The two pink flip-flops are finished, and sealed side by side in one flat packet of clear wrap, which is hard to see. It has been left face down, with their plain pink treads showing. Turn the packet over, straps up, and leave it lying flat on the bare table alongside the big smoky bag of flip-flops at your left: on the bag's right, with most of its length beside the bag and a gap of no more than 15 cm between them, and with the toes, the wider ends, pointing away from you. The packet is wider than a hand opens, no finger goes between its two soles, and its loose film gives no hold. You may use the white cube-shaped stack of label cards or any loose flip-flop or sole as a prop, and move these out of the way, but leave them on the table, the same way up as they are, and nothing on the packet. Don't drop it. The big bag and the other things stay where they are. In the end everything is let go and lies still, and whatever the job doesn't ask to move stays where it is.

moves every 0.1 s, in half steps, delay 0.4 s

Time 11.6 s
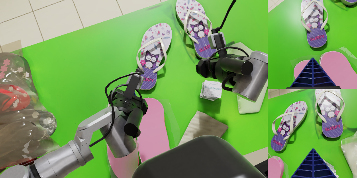C577 R558769340469584544594521527000e629686276 L501772315519581556592505462000e439699239

R482494459492500505500 L483496468499506502500
R481498456492500505500 L481500467497508503500
R473498442488502508500 L473502459497510503500
R468502428485502511500 L466502450496510505500e468488462
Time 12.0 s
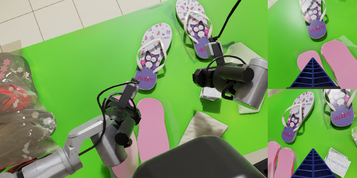C577 R553767330464585538593529523000e631686273 L496771308519582553590507456000e432697235

R479502453491502507500 L481502465499506504500e481496471
R482504452491502507500e500516472 L482502469499506502500
R476506439487502510500 L473506459499510504500
R472508429485502511500 L466510450496510505500
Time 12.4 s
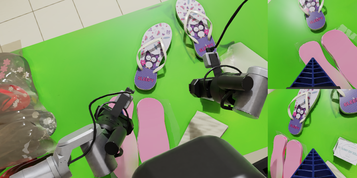C577 R548766319460586532591535520000e631687270 L491771300521584550587508451000e426694231

R481504456491502507500 L483506468497506503500
R483508455491502507500 L482508469497506503500
R479514443487502510500 L477512461497508503500
R474520428485502511500 L470516454496508505500
